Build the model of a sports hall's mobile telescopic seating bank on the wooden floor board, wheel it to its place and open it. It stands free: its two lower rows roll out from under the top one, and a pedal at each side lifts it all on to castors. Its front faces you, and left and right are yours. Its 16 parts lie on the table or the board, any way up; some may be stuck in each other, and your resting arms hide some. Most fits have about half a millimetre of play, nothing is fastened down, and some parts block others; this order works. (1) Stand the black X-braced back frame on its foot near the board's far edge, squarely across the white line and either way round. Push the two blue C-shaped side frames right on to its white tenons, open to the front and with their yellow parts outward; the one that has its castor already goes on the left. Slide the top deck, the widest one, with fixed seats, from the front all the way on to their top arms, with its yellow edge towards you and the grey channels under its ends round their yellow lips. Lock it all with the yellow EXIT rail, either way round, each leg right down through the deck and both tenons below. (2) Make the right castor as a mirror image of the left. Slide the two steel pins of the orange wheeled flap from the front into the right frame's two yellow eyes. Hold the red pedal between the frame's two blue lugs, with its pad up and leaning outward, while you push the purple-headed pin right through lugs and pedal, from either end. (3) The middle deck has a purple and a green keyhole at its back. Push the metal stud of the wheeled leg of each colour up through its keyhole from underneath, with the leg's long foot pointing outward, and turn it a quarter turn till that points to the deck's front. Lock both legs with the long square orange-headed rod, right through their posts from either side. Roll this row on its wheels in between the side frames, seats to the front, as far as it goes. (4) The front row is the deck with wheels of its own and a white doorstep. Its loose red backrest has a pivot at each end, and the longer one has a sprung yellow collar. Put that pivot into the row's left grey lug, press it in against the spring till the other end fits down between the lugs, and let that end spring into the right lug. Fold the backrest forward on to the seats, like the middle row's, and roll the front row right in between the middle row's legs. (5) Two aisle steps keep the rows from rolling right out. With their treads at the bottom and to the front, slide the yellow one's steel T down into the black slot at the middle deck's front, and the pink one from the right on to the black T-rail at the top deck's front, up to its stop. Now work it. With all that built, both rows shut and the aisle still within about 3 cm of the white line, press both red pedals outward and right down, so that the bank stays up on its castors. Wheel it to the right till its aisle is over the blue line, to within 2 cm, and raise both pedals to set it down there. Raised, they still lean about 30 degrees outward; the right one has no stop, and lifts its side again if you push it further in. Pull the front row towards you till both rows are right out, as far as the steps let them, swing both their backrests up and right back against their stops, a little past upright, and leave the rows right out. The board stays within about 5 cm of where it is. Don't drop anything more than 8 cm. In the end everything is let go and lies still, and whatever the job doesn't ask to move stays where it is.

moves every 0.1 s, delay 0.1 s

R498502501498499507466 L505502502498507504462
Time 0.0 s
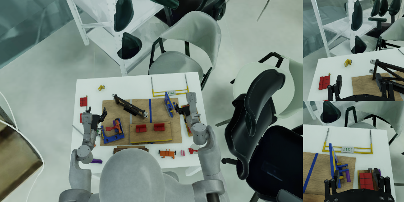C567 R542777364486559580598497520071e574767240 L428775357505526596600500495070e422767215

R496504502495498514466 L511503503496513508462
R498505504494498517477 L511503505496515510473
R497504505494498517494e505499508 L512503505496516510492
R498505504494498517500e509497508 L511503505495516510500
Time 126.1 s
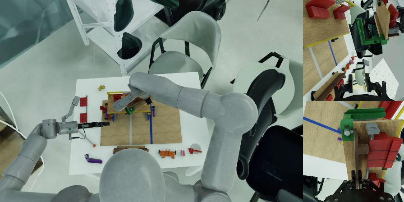C567 R492749359504597524448482584004e557660306 L444767330591535524540411479025e367713244

L474507476510490512500
L474508475509491513500
L475508475509491513500
L475508475509491513500
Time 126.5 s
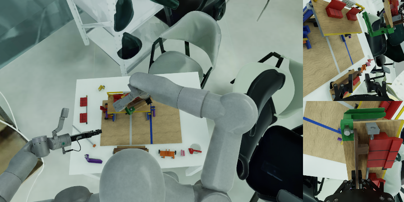C567 R492749359504597524448482584004e557660306 L433769321579545542558423473025e366696230

L475509475509491513500
L476509476509491513500
L478511476508491512500
L480513477509491512500
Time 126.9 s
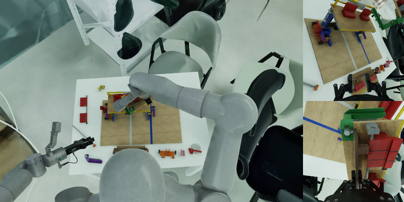C567 R492749359504597524448482584004e557660306 L425772313565551557573438472025e369682223

L482516478509491513500
L485518478508491513500
L488520479508491512500
L489521480509491512500
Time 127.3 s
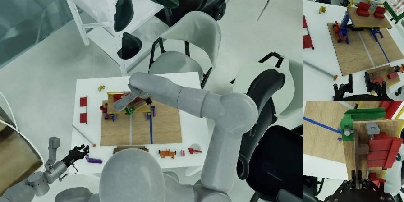C567 R492749359504597524448482584004e557660306 L417779305544553573589461475025e370677222

L492524480508492512500
L495527480508492512500
L496526483507492511500
L497523484505494508500
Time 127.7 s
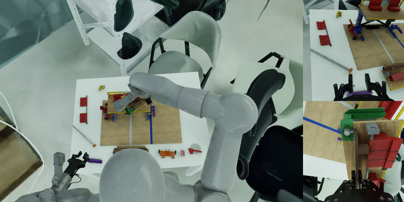C567 R492749359504597524448482584004e557660306 L413788298524549584597482483025e367685226

L498518488505495507500
L499512493503497504500
L500510494502498503500
L497509494503498504500
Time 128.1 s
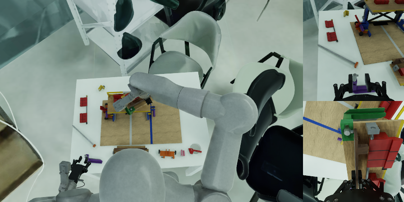C567 R492749359504597524448482584004e557660306 L412793295516546587599491487025e366694229

L499509494502498503500
L499508495502498503500
L499508495502498503500
L499508495501498503500
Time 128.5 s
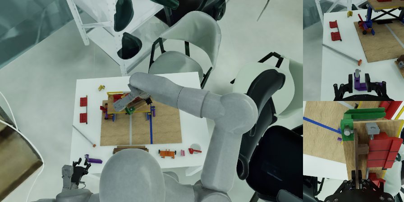C567 R492749359504597524448482584004e557660306 L411796293511543589599497490025e365700230

L499507495502498503500
L500506496502499502500
L500504497
hold
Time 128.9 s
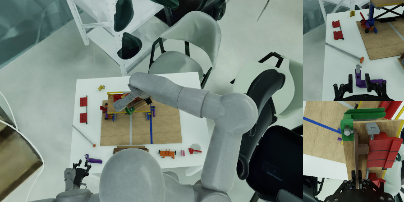C567 R492749359504597524448482584004e557660306 L411798292508542590600500491025e365704231

hold
hold
L500515499
L501527499
L502524499500499500500
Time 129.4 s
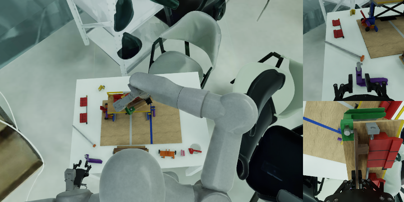C567 R492749359504597524448482584004e557660306 L411801291508542590600500491025e365707232

L501519504
L502516507
L502513509
L502509508
